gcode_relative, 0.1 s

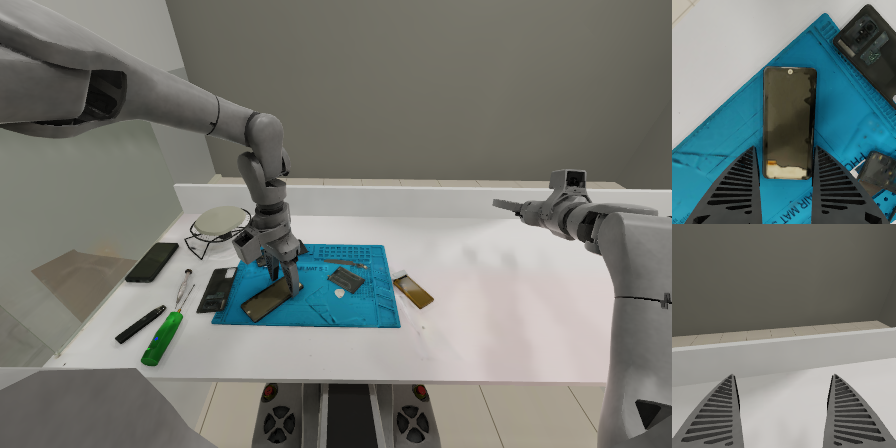R 402 -486 176, 89 -19 -43, -21 -98 0, 119. L 252 165 28, 0 -1 -100, 68 74 -1, 74. Base. Camera -235 26 581, 81 0 -59, 0 -100 0

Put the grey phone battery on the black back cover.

T1 G91 G1 X0.0 Y0.0 Z0.0 A0.0 B0.0 C0.0 S118.8
T2 G91 G1 X2.8 Y-6.8 Z7.3 A0.0 B0.0 C4.9 S80.1
